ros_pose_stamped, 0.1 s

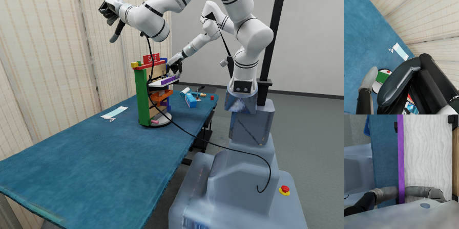R 364 -39 271, -6 28 -96, 99 -11 -10, 9, tips -1 98 113, -14 108 146, -15 87 76, -34 79 72, -51 80 66. L 500 292 507, 64 -28 -72, 47 -60 65, 87, tips 6 71 142, 17 149 151, 21 87 84, 37 78 73, 54 80 67. Camera 1 906 486, 34 -85 -40, -93 -37 -1
right_pose: {position: {x: 0.3638, y: -0.0393, z: 0.2706}, orientation: {x: -0.742, y: -0.655, z: -0.070, w: 0.126}}
right_gripper: {position: 0.0086}
right_thumb: {thumb_x: -0.0010, thumb_y: 0.0985, thumb_z: 0.1135}
right_index: {index_x: -0.0144, index_y: 0.1083, index_z: 0.1461}
right_middle: {middle_x: -0.0154, middle_y: 0.0868, middle_z: 0.0764}
right_ring: {ring_x: -0.0342, ring_y: 0.0787, ring_z: 0.0725}
right_little: {little_x: -0.0514, little_y: 0.0802, little_z: 0.0662}
left_pose: {position: {x: 0.5001, y: 0.2919, z: 0.5075}, orientation: {x: 0.856, y: 0.356, z: 0.259, w: 0.270}}
left_gripper: {position: 0.0872}
left_thumb: {thumb_x: 0.0057, thumb_y: 0.0713, thumb_z: 0.1421}
left_index: {index_x: 0.0173, index_y: 0.1490, index_z: 0.1508}
left_middle: {middle_x: 0.0212, middle_y: 0.0867, middle_z: 0.0837}
left_ring: {ring_x: 0.0370, ring_y: 0.0776, ring_z: 0.0726}
left_little: {little_x: 0.0544, little_y: 0.0803, little_z: 0.0673}

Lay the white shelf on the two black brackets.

right_pose: {position: {x: 0.3643, y: -0.0401, z: 0.2675}, orientation: {x: -0.741, y: -0.657, z: -0.079, w: 0.113}}
right_gripper: {position: 0.0000}
right_thumb: {thumb_x: -0.0009, thumb_y: 0.0985, thumb_z: 0.1136}
right_index: {index_x: -0.0144, index_y: 0.1081, index_z: 0.1460}
left_pose: {position: {x: 0.5001, y: 0.2919, z: 0.5077}, orientation: {x: 0.856, y: 0.356, z: 0.259, w: 0.271}}
left_gripper: {position: 0.0886}
left_thumb: {thumb_x: 0.0056, thumb_y: 0.0718, thumb_z: 0.1418}
left_index: {index_x: 0.0174, index_y: 0.1486, index_z: 0.1508}
left_ring: {ring_x: 0.0370, ring_y: 0.0777, ring_z: 0.0725}
